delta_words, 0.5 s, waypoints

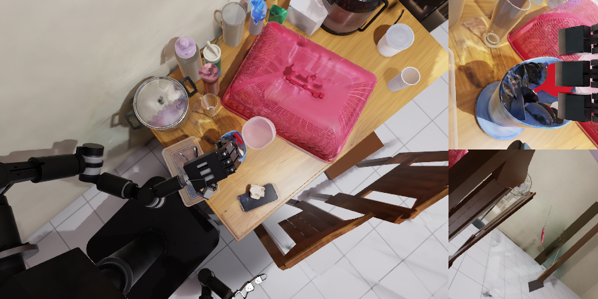R 182 1101 -403, 65 35 67, -71 -1 70, 114, tips -112 -40 144, -162 -174 130, -136 -195 131, -110 -215 123. L -14 1050 66, -1 95 31, 46 -27 85, 44, tips -110 63 133, -109 113 132, -85 133 132, -62 152 125. Camera 1286, 0 99 12, 100 0 0

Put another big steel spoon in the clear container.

Ri500500500m500500500r500501500 L right 21 down 45 away 73 tipaway 11 ccw 4 tipright 7 open 1i499501501m499502501r499502500
